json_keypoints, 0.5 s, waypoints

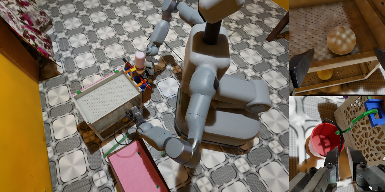R 351 -84 179, 10 70 -71, 75 41 52, 15. L 400 203 249, 49 -67 -55, -81 -59 0, 87. Camera 208 707 1366, 9 -49 -87, -98 -18 0
{"right": {"points": [338.2, -168.0, 263.8, 337.5, -91.1, 170.1, 363.7, -76.7, 188.2]}, "left": {"points": [340.6, 283.0, 315.7, 356.8, 170.8, 249.3, 442.9, 234.2, 249.4]}}

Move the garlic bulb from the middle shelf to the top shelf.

{"right": {"points": [338.3, -167.7, 264.0, 337.4, -91.1, 170.0, 364.1, -76.4, 188.4]}, "left": {"points": [354.4, 265.9, 300.3, 370.4, 153.6, 233.6, 457.2, 217.8, 233.7]}}
